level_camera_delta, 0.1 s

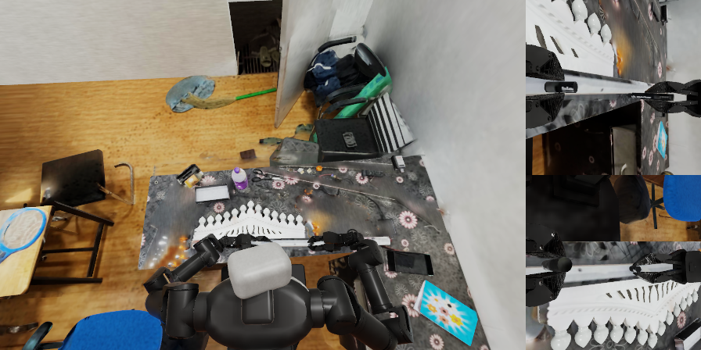R 218 1286 167, -66 76 1, 3 0 100, 14. L 14 1348 180, 91 41 3, 3 0 -100, 15. Camera 1401, -1 92 39, 100 1 0

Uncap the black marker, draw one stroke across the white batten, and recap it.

R455471508500499507486 L483476507500500500485
